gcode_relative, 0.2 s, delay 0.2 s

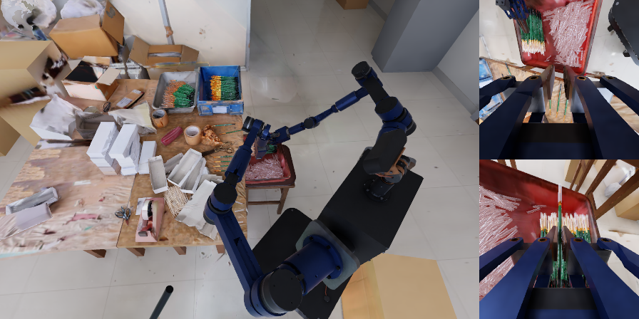R 585 -347 -98, 63 35 -69, 67 -70 25, 5. L 474 -104 97, 29 -24 -93, -71 60 -38, 13. Camera 23 523 1077, 41 -44 -80, -74 -67 -1

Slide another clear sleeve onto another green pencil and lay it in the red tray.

T1 G91 G1 X0.0 Y-2.0 Z-2.0 A0.1 B0.2 C-0.2 S1.4
T2 G91 G1 X0.0 Y0.0 Z0.0 A0.0 B0.0 C0.0 S14.7
